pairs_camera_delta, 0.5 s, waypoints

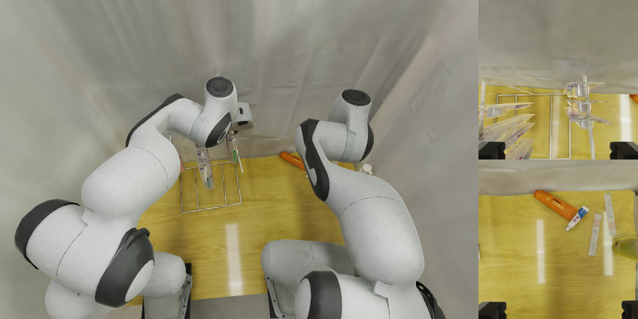R 287 -13 891, 1 49 87, 100 -7 3, 78. L -55 -95 932, -2 31 95, 99 -13 7, 74. Camera 1126, -1 -48 -88

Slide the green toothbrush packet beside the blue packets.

R: position x=-1 y=+0 z=+0 rotation rx=+0.0 ry=+0.2 rz=+0.1 | L: position x=+30 y=+1 z=+27 rotation rx=-1.7 ry=+0.3 rz=-0.6 grip=-1
